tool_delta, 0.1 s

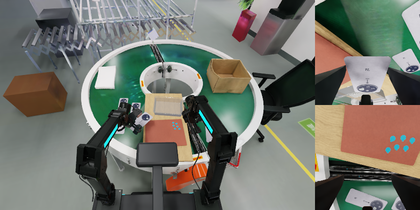R 216 769 469, 0 100 0, -27 0 96, 83. L -125 785 483, 28 90 34, -77 0 64, 73. Camera 922, 2 76 64, 100 -2 0

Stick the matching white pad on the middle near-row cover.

R501499499499500499501 L522510510490497478485
